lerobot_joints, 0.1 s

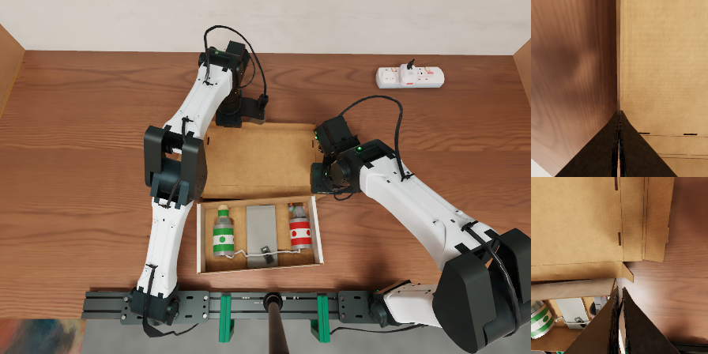R joints 24 93 61 -49 -2 24, 286 -123 90, 14 9 -99, -1 -100 -9, 6. L joints -17 148 135 -76 -1 75, 484 119 43, 2 3 -100, -100 1 -2, 3. Camera 65 30 790, 32 -1 -95, 0 -100 1
{"right_j1.pos": 23.8, "right_j2.pos": 93.1, "right_j3.pos": 60.8, "right_j4.pos": -48.6, "right_j5.pos": -1.9, "right_j6.pos": 24.2, "right_grip.pos": 6, "left_j1.pos": -16.8, "left_j2.pos": 147.8, "left_j3.pos": 135.1, "left_j4.pos": -76.5, "left_j5.pos": -0.9, "left_j6.pos": 74.6, "left_grip.pos": 3}

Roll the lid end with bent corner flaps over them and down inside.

{"right_j1.pos": 24.0, "right_j2.pos": 82.6, "right_j3.pos": 50.5, "right_j4.pos": -38.6, "right_j5.pos": 4.6, "right_j6.pos": 22.3, "right_grip.pos": 12, "left_j1.pos": -17.9, "left_j2.pos": 137.8, "left_j3.pos": 130.2, "left_j4.pos": -73.5, "left_j5.pos": -1.3, "left_j6.pos": 73.1, "left_grip.pos": 0}
